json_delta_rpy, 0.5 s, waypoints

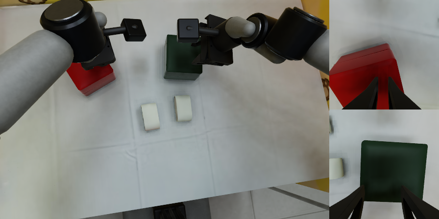R 459 -49 124, 6 36 -93, 99 -10 3, 46. L 462 183 113, -8 -7 -99, -98 -19 9, 12. Camera 262 121 627, 12 -14 -98, -12 -98 13

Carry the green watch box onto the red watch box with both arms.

{"right": {"position": {"x": 7.2, "y": -77.8, "z": -23.6}, "rotation": {"roll": 17.1, "pitch": -0.3, "yaw": -2.7}, "grip": 0.78}, "left": {"position": {"x": 22.6, "y": -92.0, "z": -4.6}, "rotation": {"roll": -11.0, "pitch": 12.2, "yaw": 28.4}}}
